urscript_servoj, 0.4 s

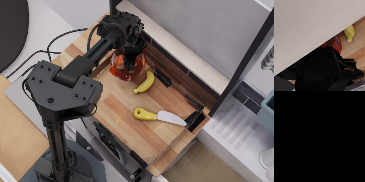R joints 24 15 20 2 57 56, 286 122 50, -3 0 -100, -56 -83 2, 26. Camera 32 -173 869, 24 25 -94, 72 -69 0
servoj([0.4106, 0.2661, 0.3568, 0.0344, 0.9862, 0.9765])
rq_move(137)

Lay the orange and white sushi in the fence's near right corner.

servoj([0.4115, 0.2206, 0.3335, 0.0269, 1.0304, 0.9817])
rq_move(186)
